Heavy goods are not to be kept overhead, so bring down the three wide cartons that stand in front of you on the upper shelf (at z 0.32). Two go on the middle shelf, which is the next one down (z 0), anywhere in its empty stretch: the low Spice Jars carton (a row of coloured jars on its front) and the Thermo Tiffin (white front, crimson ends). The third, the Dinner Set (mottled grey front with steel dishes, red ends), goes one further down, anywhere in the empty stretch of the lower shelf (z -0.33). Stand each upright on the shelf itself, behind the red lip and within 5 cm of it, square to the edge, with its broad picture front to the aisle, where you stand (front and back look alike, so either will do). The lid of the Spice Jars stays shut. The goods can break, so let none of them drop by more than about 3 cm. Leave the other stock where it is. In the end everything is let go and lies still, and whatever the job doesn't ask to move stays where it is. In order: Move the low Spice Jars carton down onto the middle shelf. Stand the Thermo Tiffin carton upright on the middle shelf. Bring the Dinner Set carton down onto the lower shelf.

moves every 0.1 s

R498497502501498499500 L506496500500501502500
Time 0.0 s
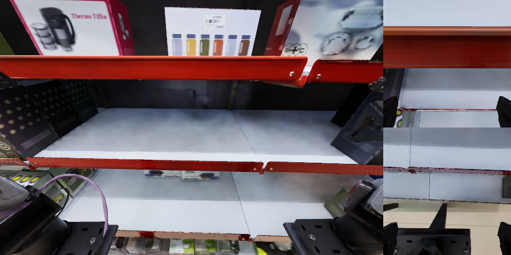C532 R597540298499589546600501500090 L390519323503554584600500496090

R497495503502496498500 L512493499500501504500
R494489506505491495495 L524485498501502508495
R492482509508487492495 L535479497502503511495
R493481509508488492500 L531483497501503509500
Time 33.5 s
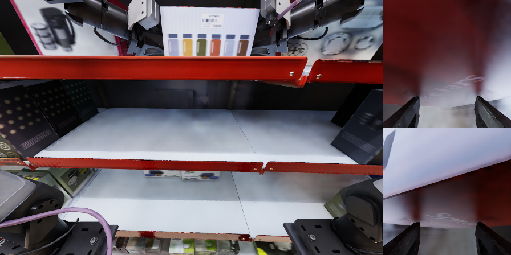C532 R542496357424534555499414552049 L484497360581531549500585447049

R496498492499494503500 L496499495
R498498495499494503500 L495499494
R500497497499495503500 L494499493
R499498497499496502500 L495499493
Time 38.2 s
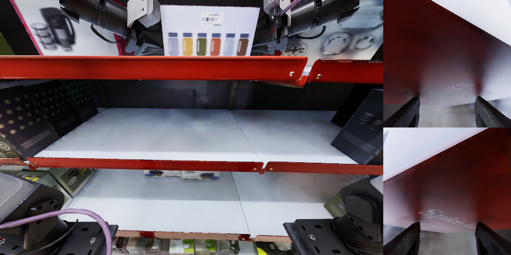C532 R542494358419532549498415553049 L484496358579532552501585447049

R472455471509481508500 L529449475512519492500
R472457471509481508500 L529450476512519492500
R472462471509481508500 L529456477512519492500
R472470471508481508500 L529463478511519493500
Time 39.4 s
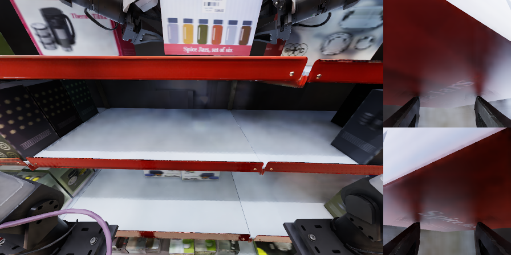C532 R542488359419530550498413550049 L484489357580530553501587450049

R472474471507481508500 L529469479511519492500
R472474470507481508500 L529469479511519492500
R472474470508481508500 L529469479511519492500
R472474471508481508500 L529469479511519492500
R472474471507481508500 L529469479511519492500
R472474471507481508500 L529469479511519492500
R472474470508481508500 L529469479511519492500
R472474471507481508500 L529469479511519492500
R472474471507481508500 L529469479511519492500
R472474470507481508500 L529469479511519492500
R472474471508481508500 L529469479511519492500
R472475471508481508500 L529469479511519492500
R472475471507481508500 L529470479510519493500
R472477472509481508500 L530471480512519492500
R472478473511481508500 L530472480514519492500
R472485473510481508500 L529479480513519492500
R473491472509482508500 L529485480512518492500
R475494473506484506500 L526490481508517494500
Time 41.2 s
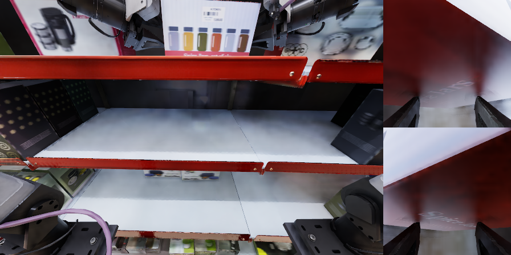C532 R542492360419531550498414551049 L484493358579530553501586449049

R478492473504485506500 L524489482507516494500
R479487474504487505500 L523486483506515495500
R480489476503488505500 L522488484505514495500
R481492477501488504500 L521491485504513496500
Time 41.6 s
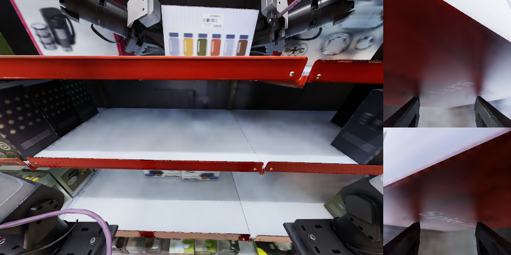C532 R542496360419532549498415553049 L484496358579532553501585447049

R482494478500489504500 L520494486503513496500
R482494478500489504500 L520493486503513496500
R484495480500490504500 L518493487503511497500
R486496482500492503500 L516493488503510497500
R488497484500493503500 L514494490502509498500
R490499486499495502500 L512495492502508498500
R491499486499495502500 L511496493502507498500
R491499486499495502500 L511496492502507498500
R491499486499495502500 L511496492502507498500
R491499486499495502500 L511496492502507498500
R491499486499495502500 L511495492502507498500
R491499486499495502500 L511495492502507498500
R491499486499495502500 L511496492502507498500
R491499486499495502500 L511496492502507498500
R491499486499495502500 L511496492502507498500
R491499486499495502500 L511495492502507498500
R491499486499495502500 L511495492502507499500
R491499486499495502500 L511495492502507499500
R491499486499495502500 L511495492502507498500
R491499486499495502500 L511496492502507498500
R491499486499495502500 L511496492502507499500
R491499486499495502500 L511495492502507499500
R491499486499495502500 L511496492502507498500
R491499486499495502500 L511495492502507498500
R491499486499495502500 L511495492502507499500
R491499486499495502500 L511496492502507499500
R491499486499495502500 L511496492502507499500
R490499486499495502500 L511496492502507498500
R491499486499495502500 L511496492502507499500
R491499486499495502500 L511496492502507499500
R491499486499495502500 L511495492502507498500
R491499486499495502500 L511496492502507498500
R491499486499495502500 L511495492502507499500
R491499486499495502500 L511496492502507499500
R491499486499495502500 L511496492502507498500
R491499486499495502500 L511495492502507498500
R491499486499495502500 L511496492502507499500
R491499486499495502500 L511496492502507499500
R491499486499495502500 L511496492502507499500
R491499486499495502500 L511496492502507499500
R486492486502492503500 L515488492505507497500
R482487485505490503500 L519481491508507496500
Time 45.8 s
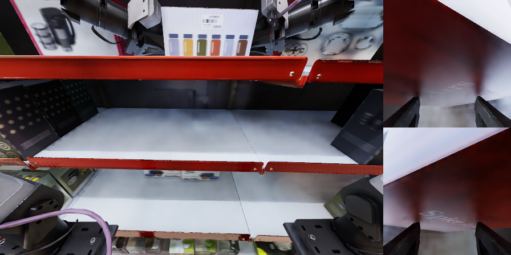C532 R542496360419532549498415552049 L484497359578532553501585447049

R481483481506490504500 L520478489509510495500
R481480478507490505500 L520475487511513495500
R481481475507491506500 L519476485511516494500
R481481472507492506500 L519477484511518494500
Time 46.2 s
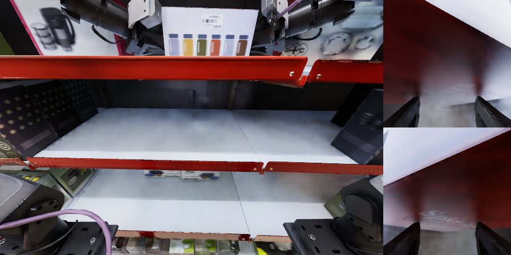C532 R542495359419532550498414552049 L484497359578533554501585447049

R481482469507493506500 L518477482511520494500
R481482469506493506500 L517477481511521493500
R483487473505493505500 L516482483508519494500
R485492478504493504500 L515486486506516494500
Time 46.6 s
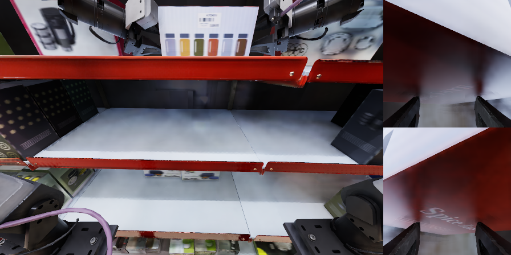C532 R541495355420530551500414551049 L483497358580531551499586449049

R489498486503494503500 L513491490504511496500
R492502492501495501500 L510496495503507497500
R496503496501496501500 L505498498503505497500
R500505499501497500500 L501500501503503498500
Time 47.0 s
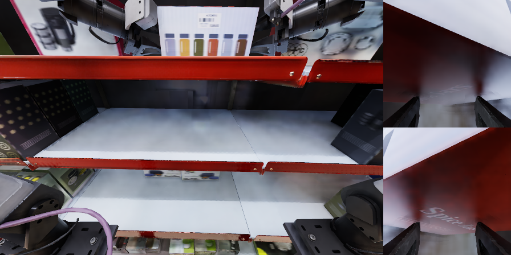C532 R541495355420530552501414551049 L483496358580530551499587450049

R504507501502496501500 L498502502503505498500
R508510504503495501500 L495505504503506497500
R508512506503496501500 L494507506503506497500
R508514509 L494510509502504498500
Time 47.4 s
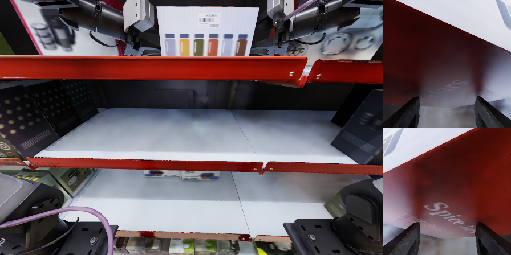C532 R541496355416526547499412548049 L483496358584526548499588453049

R508512509 L495509509
R509511508499504499500 L495509508499499501500
R507510506497506499500 L496508506497497502500
R505509505495506498500 L496508504496496502500
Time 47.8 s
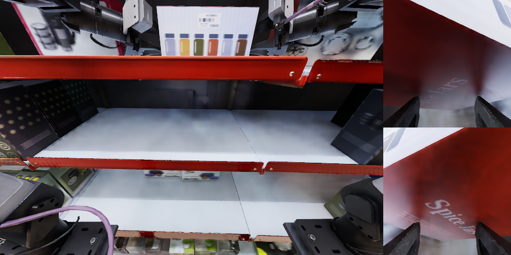C532 R541496355414525545499411546049 L483496358586524546499589454049

R503506504495506498500 L499505501496497502500
R501503503496505498500 L501503499496498502500
R501503503496505498500 L500503499496498502500
R501503503496505499500 L500503499496498501500
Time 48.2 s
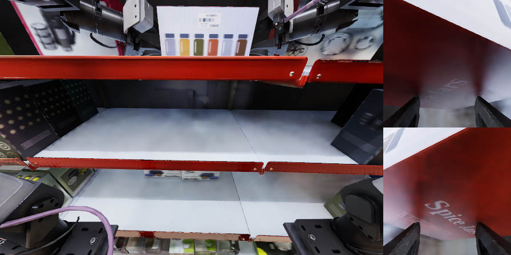C532 R541496355415526546499412547049 L483496358585525547499589454049

R501503503497504499500 L500503499497499501500
R501503503497504499500 L500503499497499501500
R501503503497504499500 L500503499497499501500
R501504503497504499500 L500503499496499501500
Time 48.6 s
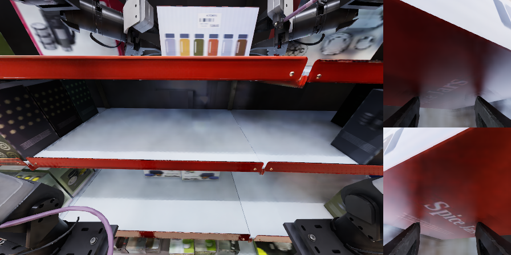C532 R541496355416527547499412548049 L483497358584526547499589454049

R501503503498504499500 L500503499497499501500
R502503502498503499500 L500503499497500500500
R502503501 L500502499
R502503501 L501502499
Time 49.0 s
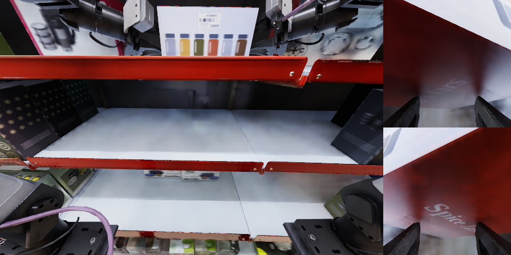C532 R541496356416527548499413549049 L483497357584527548499588452049

R502503501
R502503501
R502503500
R502503500
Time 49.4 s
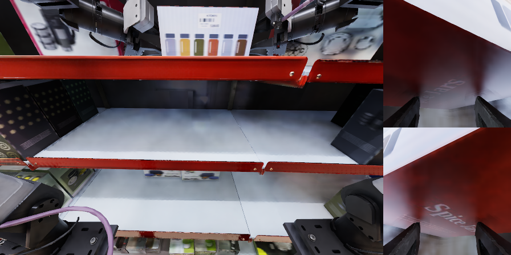C532 R541496356417528548500413549049 L483497357584527547499587451049

R502502500
R501502500
hold
hold
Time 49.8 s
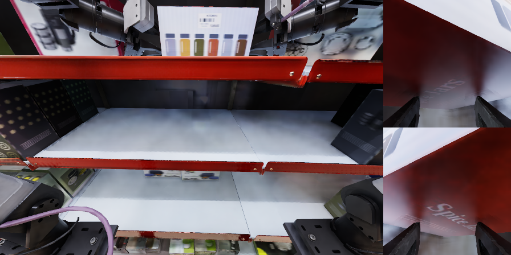C532 R541497356417528548499413550049 L483497357584527547499587451049

hold
R500500503 L500500503
R499501506 L501500506499501500500
R494499503500497501500 L505498503500504499500
R489496498501493503500 L510497499502506498500
R485488493504490504500 L512488494506508497500
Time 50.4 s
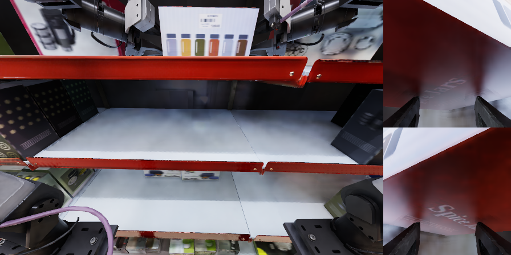C532 R542497357418529549500414550049 L484497358584528546499586450049

R481479489507487505500 L515479490509510496500
R481473489509487506500 L515472489510511495500
R481467488510486506500 L515466489512511495500
R482464487511486506500 L515463488512511495500
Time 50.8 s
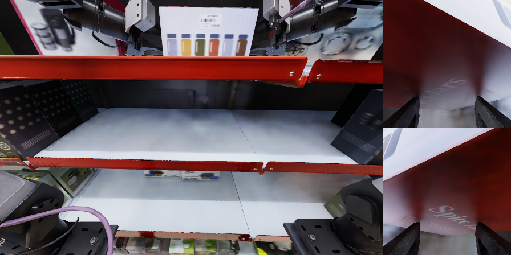C532 R542497357418529550500414551049 L484497359584528546499586449049

R481463486511486506500 L514461487513511495500
R481463484512486506500 L514462486514511495500
R481463483513485506500 L514463485515511495500
R481465483513485506500 L514465485515511495500
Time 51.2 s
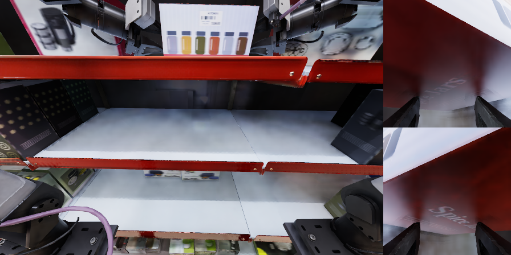C532 R542496358418530550500414552049 L484496359584529545499586448049

R481466483513485506500 L514465486515511495500
R481466484513486507500 L514465486515511495500
R481465484513485507500 L514465486515511495500
R480464482513485507500 L515463484515512494500
R478463481514484507500 L517462483516513494500
R478461481513483507500 L517461483515513494500
R478460481511483507500 L517460483513513494500
R478459480512483507500 L517458483514513494500
